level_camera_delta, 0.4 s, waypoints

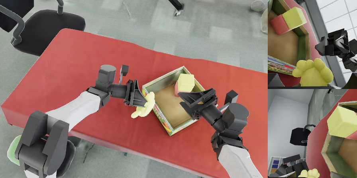R 187 596 303, -46 20 87, 32 95 -5, 74. L 50 631 292, 98 20 -6, 15 -90 -41, 43. Camera 770, 0 86 51, 100 0 0

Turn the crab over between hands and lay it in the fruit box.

R479479471504491531500 L522453497472475480457
